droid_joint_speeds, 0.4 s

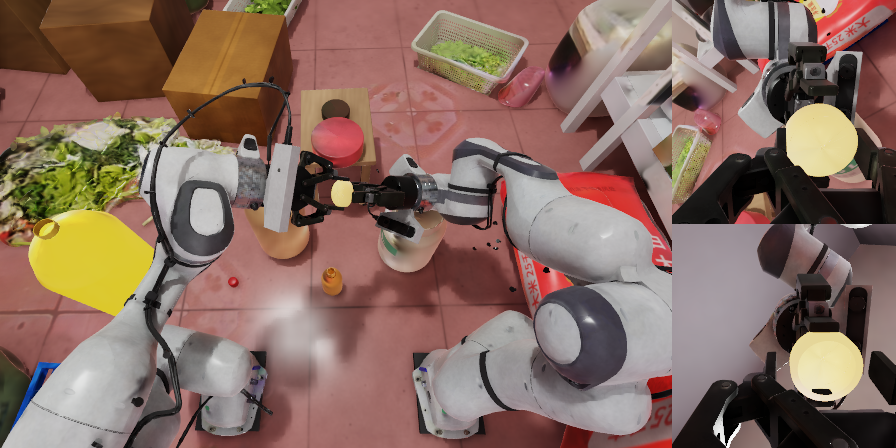R joints 39 -17 -34 -152 93 69 -91, 293 -11 507, -29 85 44, -60 -52 61, 72. L joints -12 -57 -10 -152 -66 119 -59, 292 -5 510, 22 -84 -50, -78 16 -61, 53. Camera -83 -12 1107, 46 2 -89, 1 -100 -2

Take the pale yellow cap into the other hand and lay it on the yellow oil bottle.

[-0.01, 0.03, -0.01, 0.01, -0.03, -0.02, -0.01, 0.18, 0.04, -0.11, 0.17, 0.02, 0.18, -0.17, -0.07, 0.86]
